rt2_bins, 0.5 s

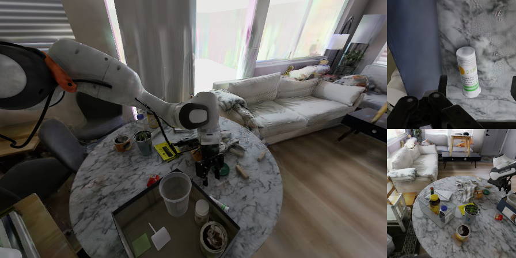R 587 -364 91, -32 -31 -89, 94 -25 -25, 70. Camera 240 -518 606, 67 47 -57, 58 -82 0

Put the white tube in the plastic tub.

0 127 128 128 127 128 128 54
